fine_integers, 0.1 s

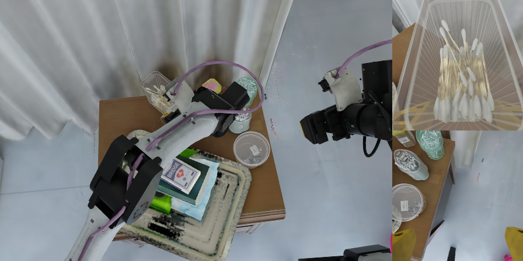R 312 -265 210, 50 17 -85, 33 -94 0, 86. L 434 64 68, 59 54 -60, 68 -74 1, 57. Camera 16 26 847, 41 -1 -91, -7 -100 -2
31204,-26506,21001,-28989,-4967,-8223,8648,43408,6424,6759,-23747,-9293,-11992,5745

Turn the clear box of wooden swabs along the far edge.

31205,-26507,21016,-28970,-4977,-8239,8592,43411,6809,7610,-23872,-9125,-12031,5348
